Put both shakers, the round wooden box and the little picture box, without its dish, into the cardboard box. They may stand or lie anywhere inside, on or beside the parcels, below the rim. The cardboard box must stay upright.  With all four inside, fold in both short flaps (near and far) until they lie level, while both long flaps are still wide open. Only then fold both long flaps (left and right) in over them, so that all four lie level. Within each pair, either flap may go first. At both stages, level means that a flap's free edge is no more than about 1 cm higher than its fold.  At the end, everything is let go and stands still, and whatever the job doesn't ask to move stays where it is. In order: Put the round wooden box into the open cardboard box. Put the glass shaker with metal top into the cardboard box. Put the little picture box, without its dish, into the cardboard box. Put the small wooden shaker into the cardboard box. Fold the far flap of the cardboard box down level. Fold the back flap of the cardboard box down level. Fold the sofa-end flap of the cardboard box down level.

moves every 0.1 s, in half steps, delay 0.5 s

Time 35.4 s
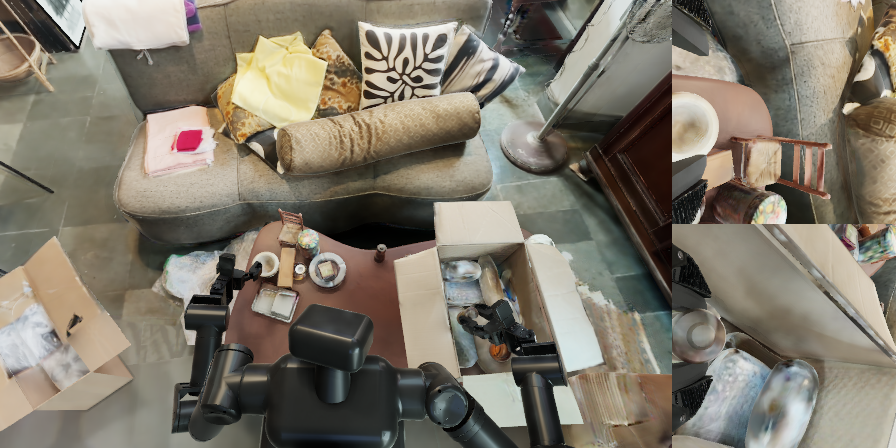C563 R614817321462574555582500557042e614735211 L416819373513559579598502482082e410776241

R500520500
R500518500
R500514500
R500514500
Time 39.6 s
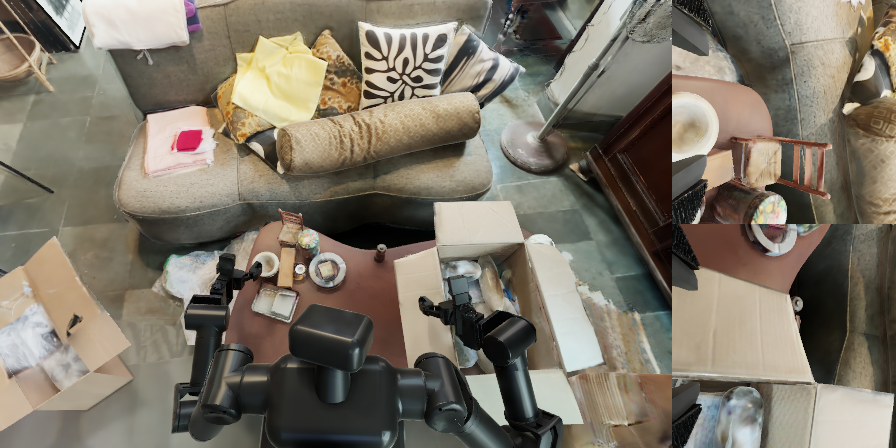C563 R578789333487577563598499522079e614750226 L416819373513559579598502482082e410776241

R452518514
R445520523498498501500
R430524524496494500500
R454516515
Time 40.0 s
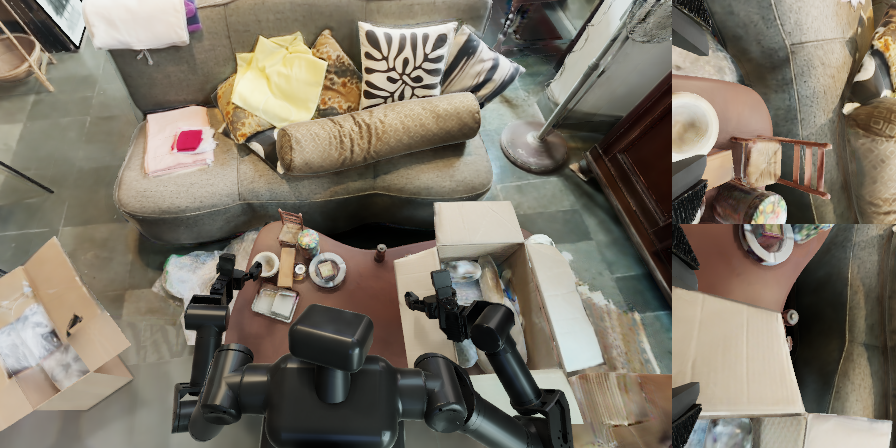C563 R567793337486578560597499523079e620745235 L416819373513559579598502482082e410776241

R455516517
R445520525498498501500
R429524527496496501500
R453514518
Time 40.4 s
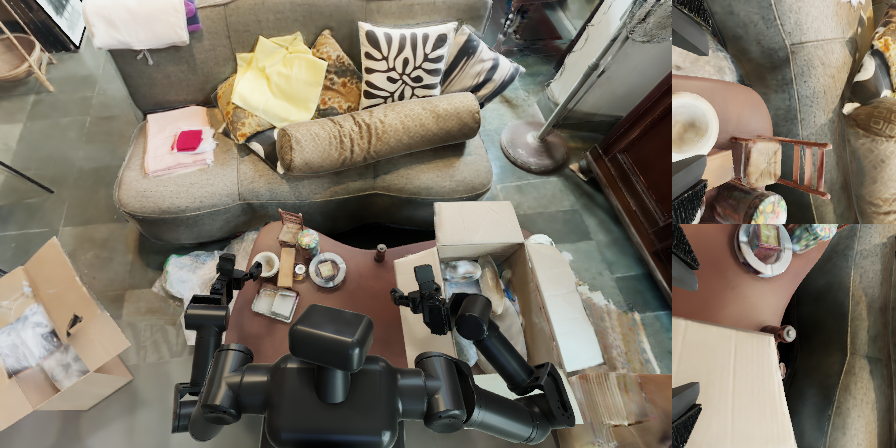C563 R557796341486580559597499524079e622745247 L416819373513559579598502482082e410776241

R455516517
R449524523497498499500
R432530523496496500500
R458518518
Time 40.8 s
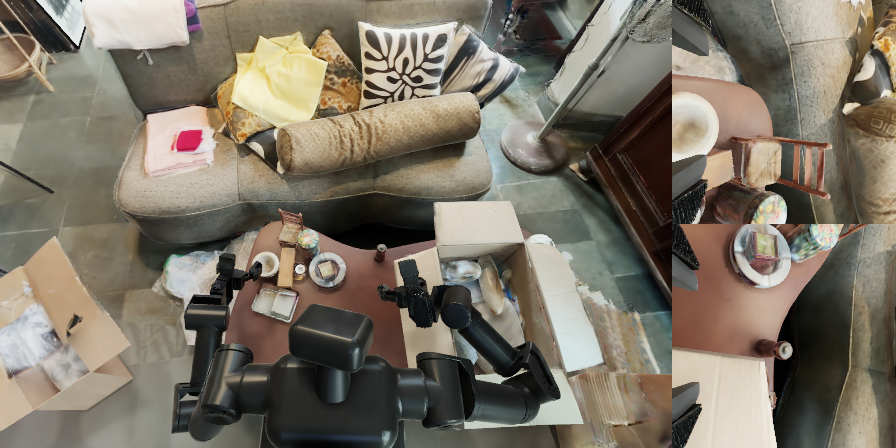C563 R547800345485580557597499526079e618751258 L416819373513559579598502482082e410776241

R459522515497496499500
R453530522
R438536523496496500500
R463524514
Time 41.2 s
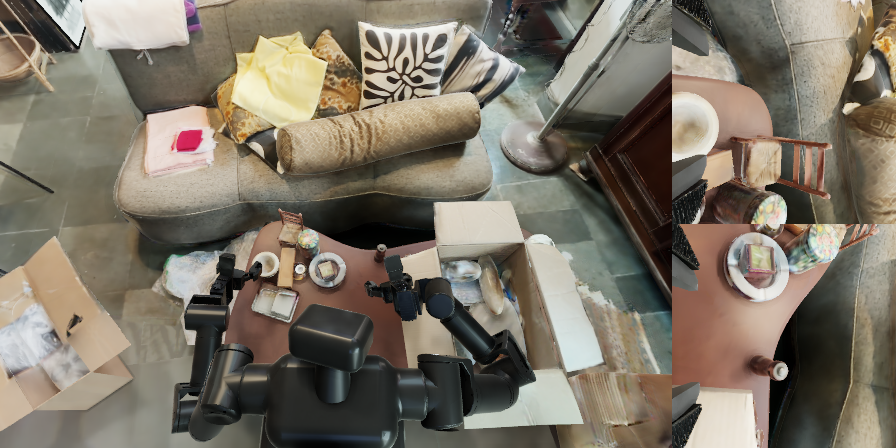C563 R537805349484582556596500527079e609760267 L416819373513559579598502482082e410776241

R463526516497498497500
R454536519497496497500
R441544518496494500500
R466530513
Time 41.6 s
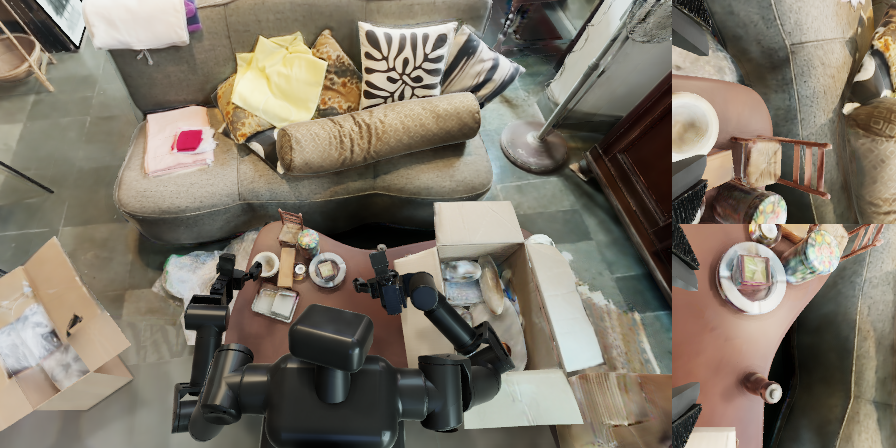C563 R527810353484583554596500529079e600766273 L416819373513559579598502482082e410776241

R466532511495498498500
R458540518495496498500
R447548518493494498500
R470532511
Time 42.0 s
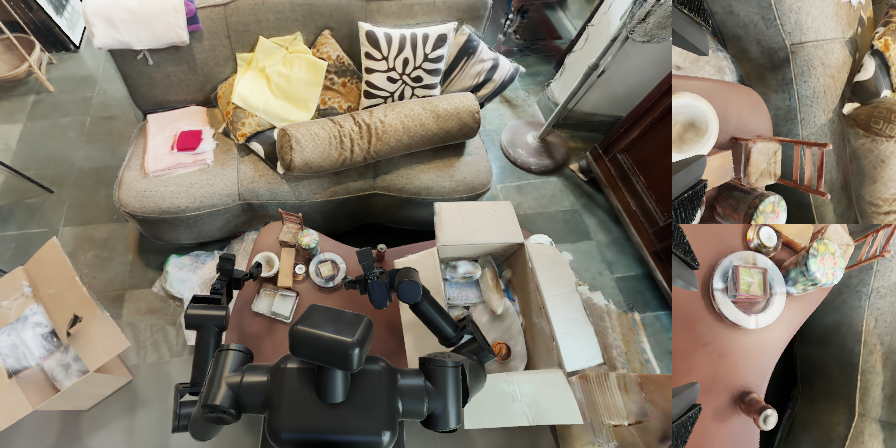C563 R519817357484584552595500530079e592770279 L416819373513559579598502482082e410776241

R467534510
R460544517497496499500
R451548512494496500500
R471532513
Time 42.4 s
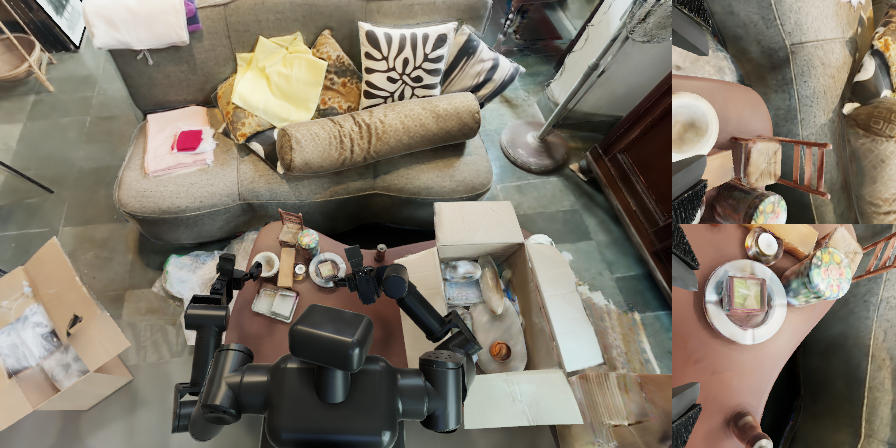C563 R510824360483586549595500532079e584772283 L416819373513559579598502482082e410776241

R476528509497498499500
R476526511e484490525
R476524509497498499500e484488525
R481518507
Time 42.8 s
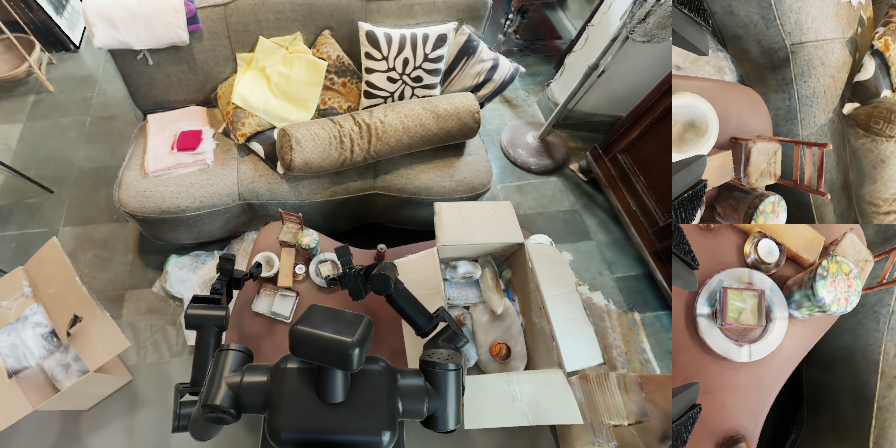C563 R503832363483587547594500534079e577773287 L416819373513559579598502482082e410776241

R485516506499498498500
R487512505
R489510504497498499500
R489508504e496490517
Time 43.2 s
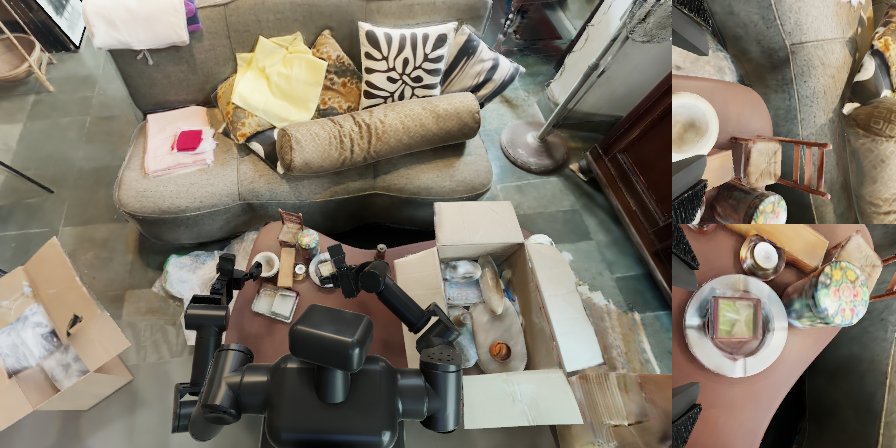C563 R498838365483588545594500535079e572772290 L416819373513559579598502482082e410776241

R491508505e498488518
R491510505
R494508502
R496502501
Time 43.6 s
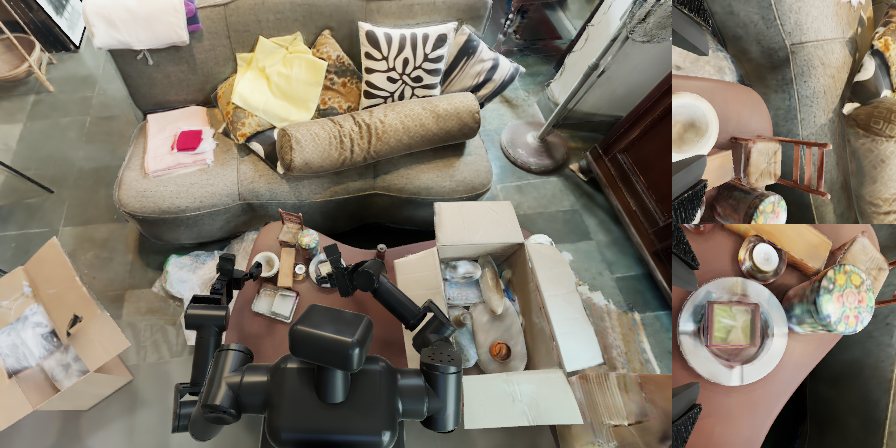C563 R495840366483588544593500536079e570771293 L416819373513559579598502482082e410776241

hold
hold
hold
hold
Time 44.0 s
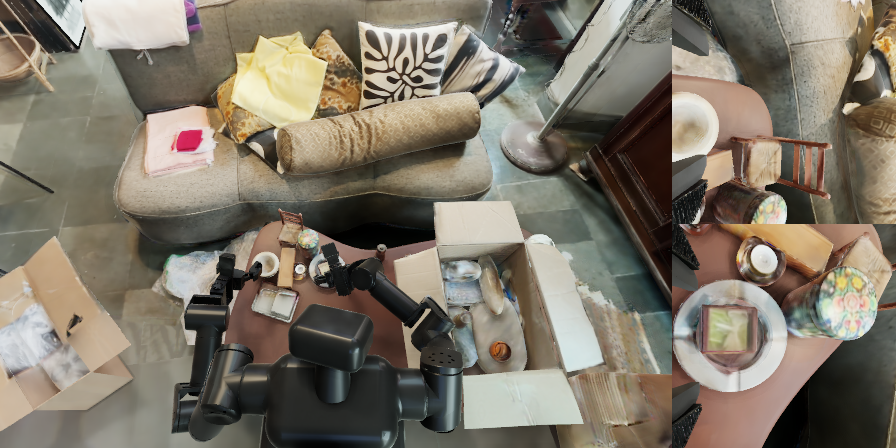C563 R494842367483589543593500536079e569770295 L416819373513559579598502482082e410776241

R493518511
R488540519
R488556526499502498500
R489562528
R491558527499504498500
R494554524
R496540518
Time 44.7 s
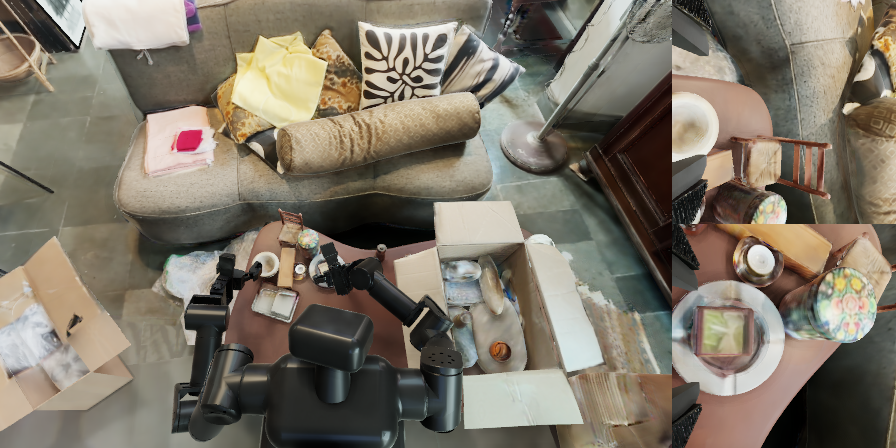C563 R492846369482588544593501537079e566769296 L416819373513559579598502482082e410776241

R500528513
R503514507500502500460e496490512
R503504501500500500460e504492509
R505500502501500497460
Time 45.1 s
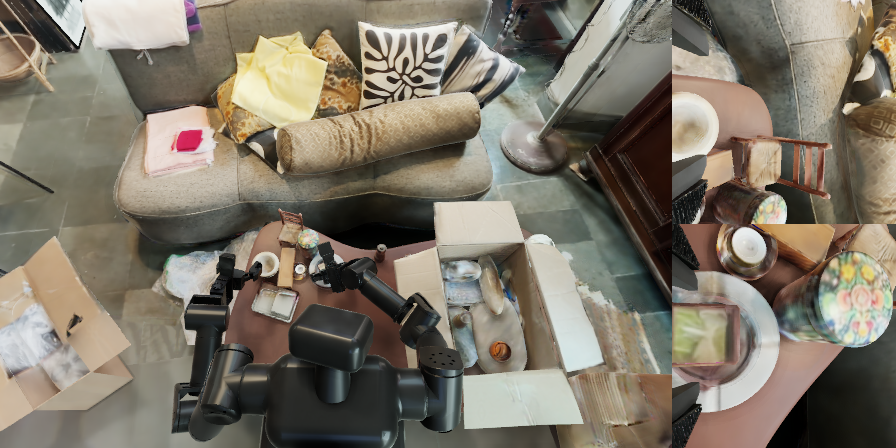C563 R489857375483588544594500535079e559768299 L416819373513559579598502482082e410776241

R503500501500500500474
R499500498500500500489
R500500500500500500489
R499500498500500500489
